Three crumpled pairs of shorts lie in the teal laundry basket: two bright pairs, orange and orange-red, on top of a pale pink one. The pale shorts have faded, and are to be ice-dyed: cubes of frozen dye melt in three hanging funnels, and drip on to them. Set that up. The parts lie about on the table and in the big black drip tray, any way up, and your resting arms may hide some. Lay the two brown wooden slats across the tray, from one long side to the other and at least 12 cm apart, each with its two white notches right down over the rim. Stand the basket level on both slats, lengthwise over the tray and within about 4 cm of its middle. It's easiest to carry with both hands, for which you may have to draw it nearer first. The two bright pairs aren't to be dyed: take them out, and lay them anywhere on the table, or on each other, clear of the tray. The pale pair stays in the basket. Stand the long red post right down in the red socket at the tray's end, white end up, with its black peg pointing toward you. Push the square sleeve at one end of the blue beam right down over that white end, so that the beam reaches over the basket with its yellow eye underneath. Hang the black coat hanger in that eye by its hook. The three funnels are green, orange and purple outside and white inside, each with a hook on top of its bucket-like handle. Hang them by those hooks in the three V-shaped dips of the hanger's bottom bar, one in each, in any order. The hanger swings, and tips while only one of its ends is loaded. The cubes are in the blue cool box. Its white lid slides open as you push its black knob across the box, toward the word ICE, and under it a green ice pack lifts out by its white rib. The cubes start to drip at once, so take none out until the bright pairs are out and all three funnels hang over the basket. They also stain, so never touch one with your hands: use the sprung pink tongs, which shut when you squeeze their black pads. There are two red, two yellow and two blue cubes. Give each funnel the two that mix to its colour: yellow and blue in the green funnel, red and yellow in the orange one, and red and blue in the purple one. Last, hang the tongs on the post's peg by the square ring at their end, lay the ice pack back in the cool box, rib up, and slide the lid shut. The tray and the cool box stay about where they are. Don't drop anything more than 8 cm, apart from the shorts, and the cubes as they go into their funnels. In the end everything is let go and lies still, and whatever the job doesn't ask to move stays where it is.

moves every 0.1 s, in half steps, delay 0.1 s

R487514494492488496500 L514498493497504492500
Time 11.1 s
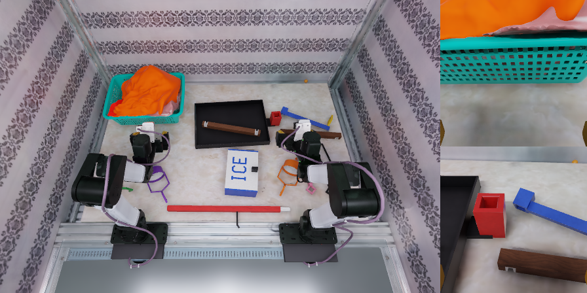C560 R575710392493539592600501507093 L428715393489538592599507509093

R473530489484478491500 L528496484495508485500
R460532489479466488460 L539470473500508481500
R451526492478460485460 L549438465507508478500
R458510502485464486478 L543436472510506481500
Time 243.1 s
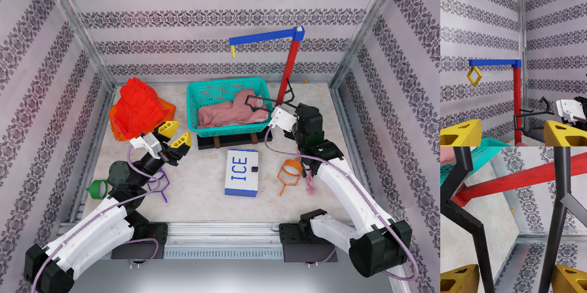C560 R564668385505541591531413537046 L477639348568459561567501426041

R436406553548484487490
R428404549551482488490
R437412544546486492490
R430408542546484492490
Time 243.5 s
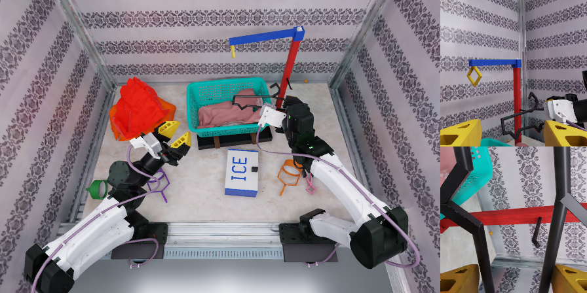C560 R555664389498531595519407531046 L477639348568459561567501426041

R427404541548484491490
R437408537545488495490
R434410541545488497490
R431410546545488497490
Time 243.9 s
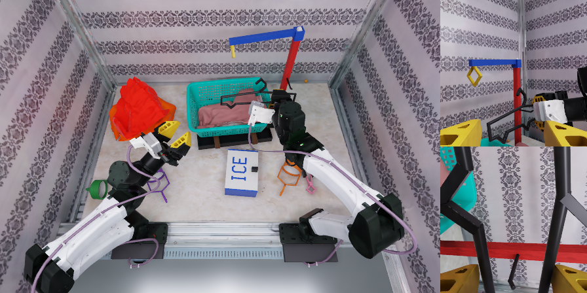C560 R545659393490521597508403522046 L477639348568459561567501426041

R444418539540490500490
R453424546537494502490
R461428552534496505490
R464434549531496508490
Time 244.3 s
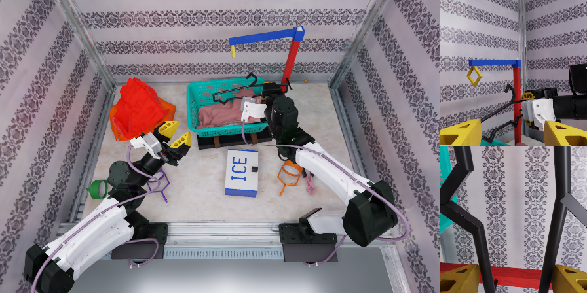C560 R538654400486513598501401513046 L477638348568459561567501426041

R470444547525498510490
R477448542523498511490
R477448544523498511490
R482454534521498512490
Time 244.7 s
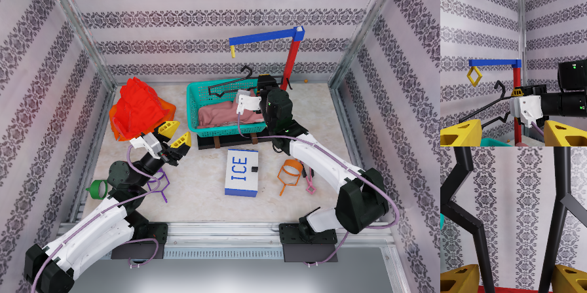C560 R535652405486511598500401511046 L477638348568459561567501426041

R486458533521498512490
R485458531521498512490
R486456533521498512490
R486458533519498512490
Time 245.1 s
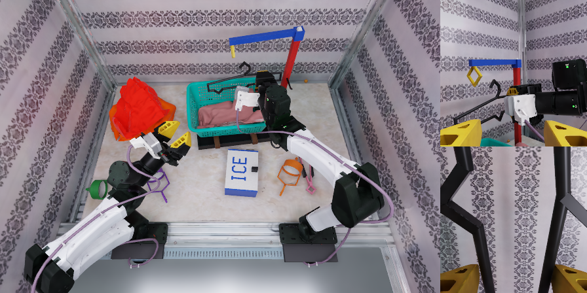C560 R534652408485511598500401511046 L477638348568459561567501426041

R485458531519498512490
R485458531519498512490
R486462526519498510490
R488466521519500510490
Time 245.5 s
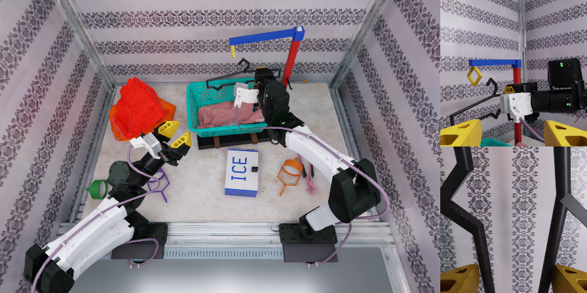C560 R533651411485510598501401510046 L477638348568459561567501426041

R489466517519500510490
R491466516519500510490
R491466516519500510490
R491466516519500510490
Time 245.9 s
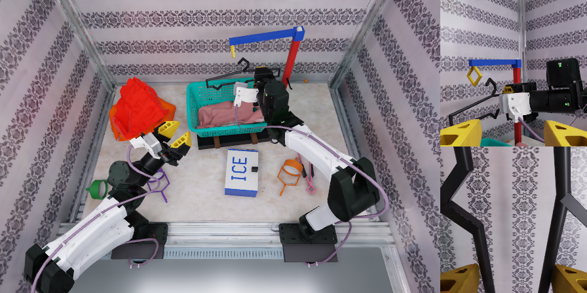C560 R533651411485510598501401510046 L477638348568459561567501426041

R491466512519500510490
R494462506519500510490
R497460503516500509490
R498464501513500508490
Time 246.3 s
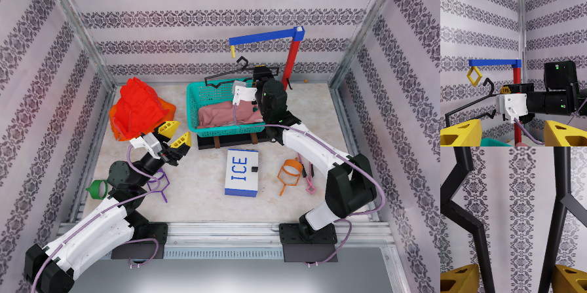C560 R532650413485506599503400506046 L477638348568459561567501426041

R498476501508500506490
R500488500
R500500500
R497504499
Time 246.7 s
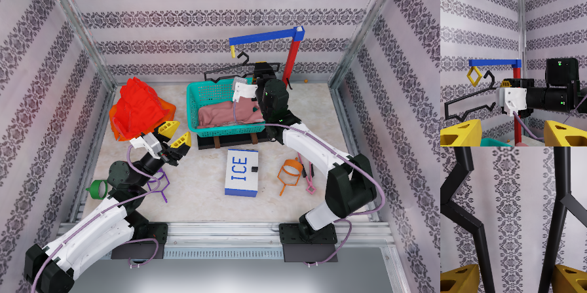C560 R532646413485501599505400502046 L477638348568459561567501426041

R497504499
R500506500
R503506501
R500506500
R498506501
R500506500
R500504500
R500504500
R500504500
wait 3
R497502510
R498500518501500502490
R497500522
R500500517
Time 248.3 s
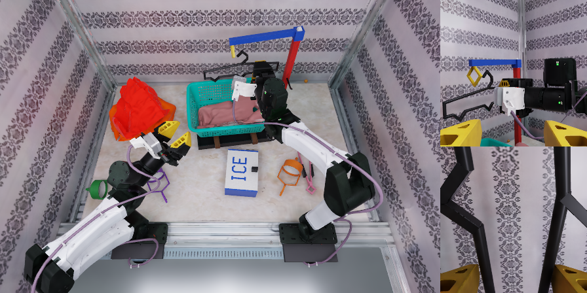C560 R531646415485501599506400502046 L477638348568459561567501426041

R502494516
R502488516505500502490
R500488519
R500492519
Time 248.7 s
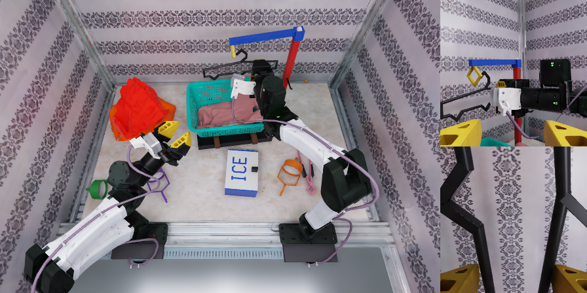C560 R531647418485501599506400502046 L477638348568459561567501426041

R501490515505500502490
R501486510506500504490
R504484505506500504490
R503484503506500504490
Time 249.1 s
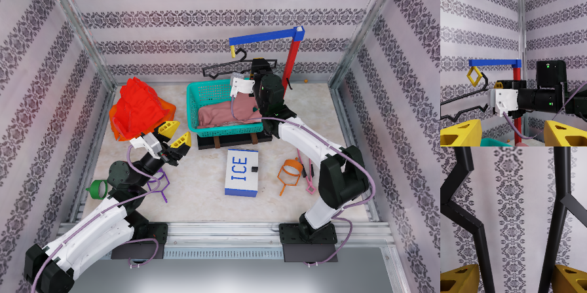C560 R530647419485502599506400503046 L477638348568459561567501426041

R503484503505500502490
R503486503
R503486503
R503490501
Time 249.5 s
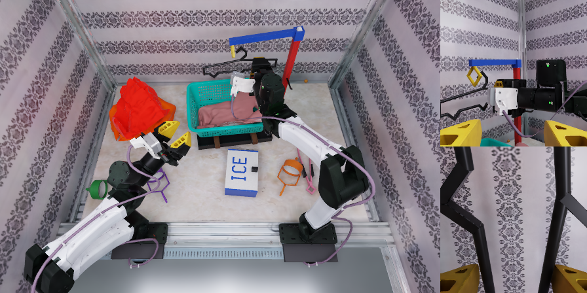C560 R531646419485501599506400502046 L477638348568459561567501426041

R500494500
hold
hold
hold
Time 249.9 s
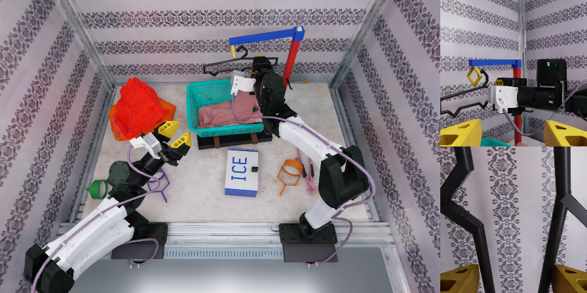C560 R531645420485499599507400500046 L477638348568459561567501426041

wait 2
R491502499
R484500497
R478500497
R473498497
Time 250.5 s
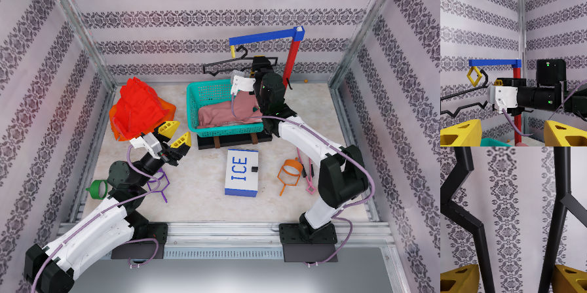C560 R530645420485499599507400500046 L477638348568459561567501426041

R470498494
R475502494
R481506494
R485508495
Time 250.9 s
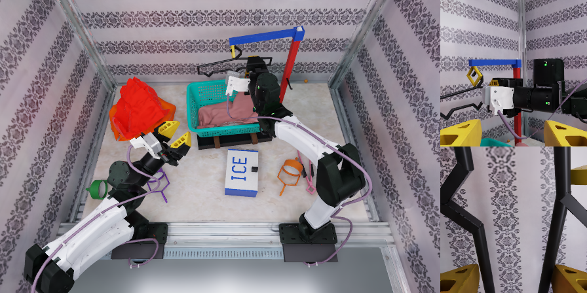C560 R526645419483499598507400500046 L477638348568459561567501426041

R488510496
R490512497
R495516498
R499520496
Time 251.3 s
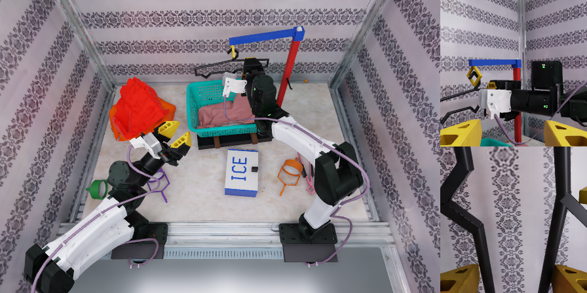C560 R523647419483499599507400501046 L477638348568459561567501426041

R501522496
R502528495
R502538495
R502548495495504498490
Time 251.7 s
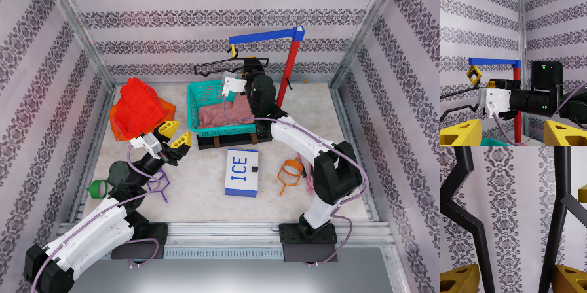C560 R523646419483497599509400498046 L477638348568459561567501426041

R502544495495504498490
R502538495495504498490
R502532495495504498490
R502530495494504496490
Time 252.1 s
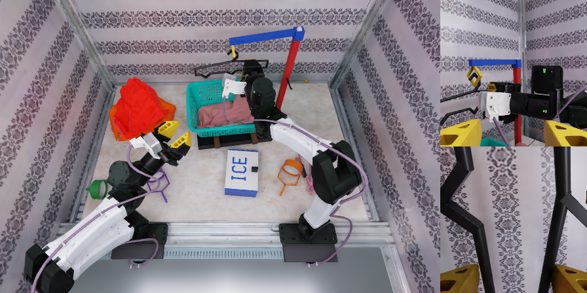C560 R523648419483496599509400498046 L477638348568459561567501426041

R502534495494504496490
R501530496494504496490
R501518497
R502506499
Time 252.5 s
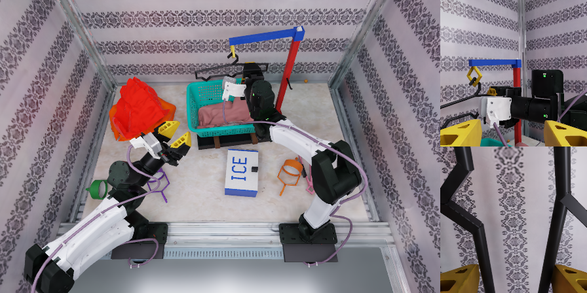C560 R524651419485498599508400500046 L477638348568459561567501426041

hold
hold
hold
hold
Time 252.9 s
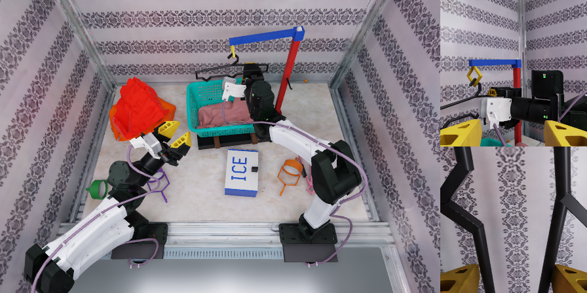C560 R524652419486499599508400500046 L477638348568459561567501426041

hold
R497500499500498500530 L513520500501502515500
R496498495502498499530 L525540498502504529500
R496498495502498499526 L533560497502506542500
R497502497 L538574495504510552500
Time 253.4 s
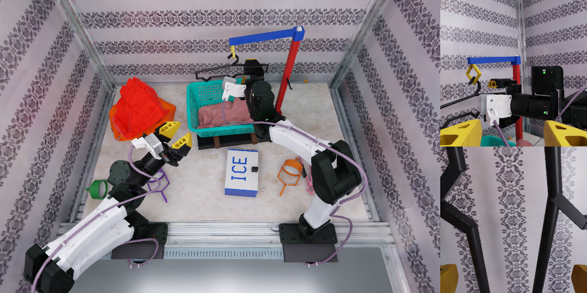C560 R524651419485498599508400499075 L478641348570463561567505426041

R505500479499502498500 L540580492503512556494
R515500459500506500500 L536580489504514558494
R518500436499506498500 L534578483506516557500
R524478424 L532574482507516557500
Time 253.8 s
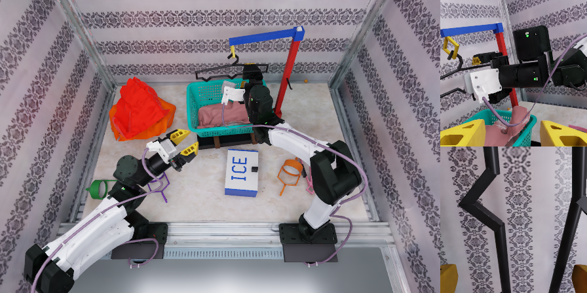C560 R523658415486502599506400503075 L483653347581484556558524422036

R521462416505498507500 L530574483507516557500
R515464416503492509500 L525572487507514557500
R517474411499486515500 L527566486505514556500
R521484410495480523500 L526564484504514554500
